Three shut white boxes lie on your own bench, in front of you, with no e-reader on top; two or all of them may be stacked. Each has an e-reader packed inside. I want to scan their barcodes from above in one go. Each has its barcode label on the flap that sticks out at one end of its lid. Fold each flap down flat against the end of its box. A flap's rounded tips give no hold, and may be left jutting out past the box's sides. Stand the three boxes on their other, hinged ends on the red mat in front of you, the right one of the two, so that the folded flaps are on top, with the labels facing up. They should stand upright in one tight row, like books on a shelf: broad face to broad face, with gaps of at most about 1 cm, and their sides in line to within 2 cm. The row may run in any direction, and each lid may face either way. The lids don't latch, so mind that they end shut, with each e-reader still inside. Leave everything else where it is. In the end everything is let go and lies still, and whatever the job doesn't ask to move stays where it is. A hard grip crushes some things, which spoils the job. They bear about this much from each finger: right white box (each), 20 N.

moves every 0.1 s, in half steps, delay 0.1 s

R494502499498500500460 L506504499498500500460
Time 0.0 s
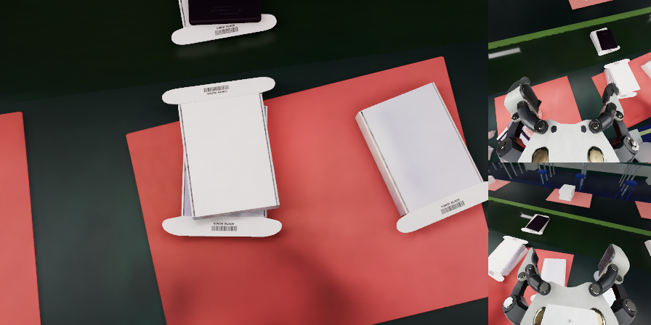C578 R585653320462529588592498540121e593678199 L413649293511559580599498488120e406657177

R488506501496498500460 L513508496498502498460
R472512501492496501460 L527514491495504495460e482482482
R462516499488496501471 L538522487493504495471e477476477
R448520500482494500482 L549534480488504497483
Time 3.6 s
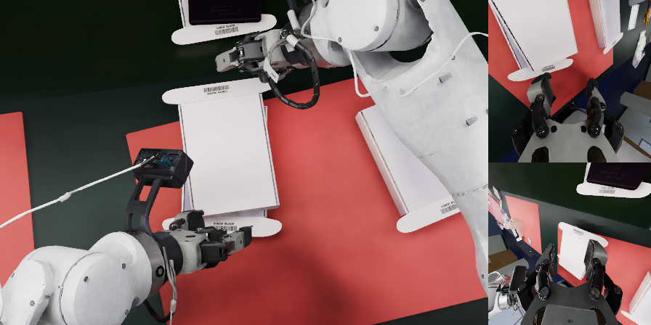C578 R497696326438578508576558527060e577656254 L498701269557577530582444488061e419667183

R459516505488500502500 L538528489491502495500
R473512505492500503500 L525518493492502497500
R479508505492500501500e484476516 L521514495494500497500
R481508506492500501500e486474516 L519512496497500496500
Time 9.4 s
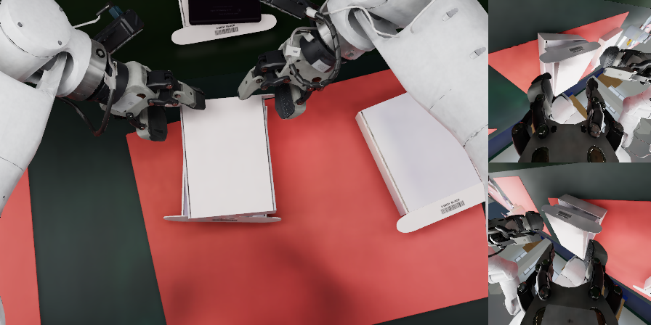C578 R505705314440574471578562497060e576642263 L481703309566575490574439529061e431639239

hold
hold
hold
hold
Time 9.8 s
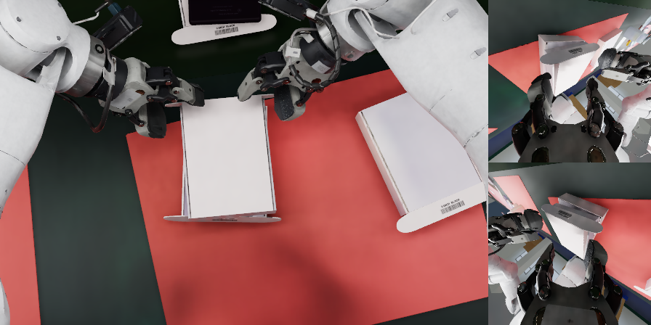C578 R505705314439574470578563497060e576641263 L481703310566575490574439529061e432638240

hold
hold
R487496494500504500500
R475494491502508500500
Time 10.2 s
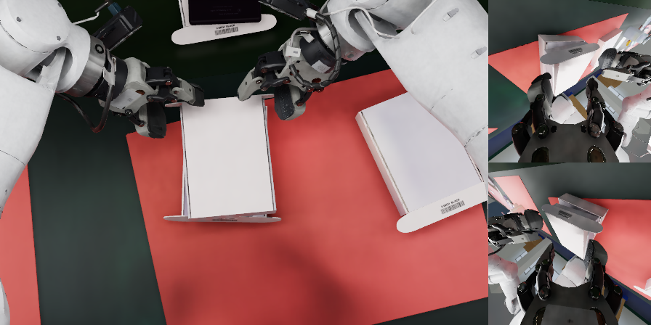C578 R505705314439574471578563496060e577642263 L481703310566575490574439529061e432638240

R469498486502506500500
R473502487500504500500
R481512492
R485522494e492498501
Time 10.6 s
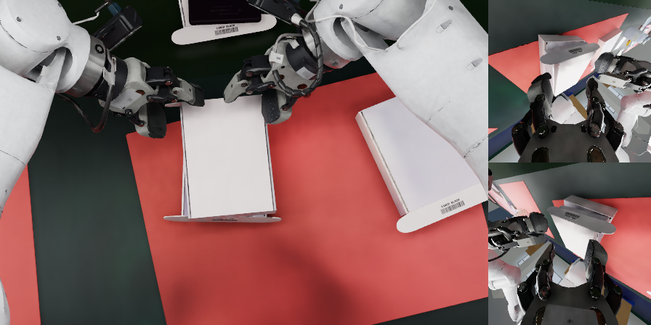C578 R500704312438574474578562494060e578643262 L481703310566575490574439529061e432638240

R489528495e492496503
R496528498
R498514500
R498506500
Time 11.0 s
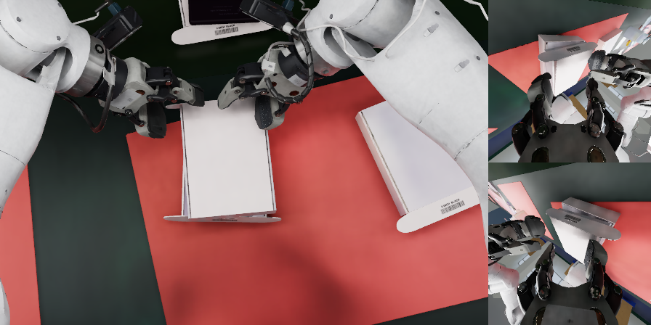C578 R498709312438574474578562493060e576643262 L481703310566575490574439529061e432638240

R504490500
R508478499
R518478502
R522486503
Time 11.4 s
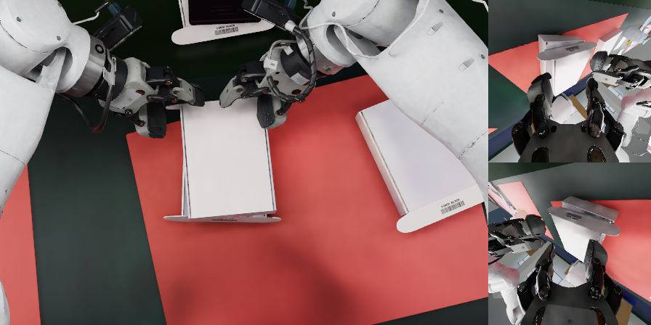C578 R499707312438574474578562493060e578643263 L481703310566575490574439529061e432638240

R522492503498500500500
R518492500e515484506
R514494502e515484506
R518500504
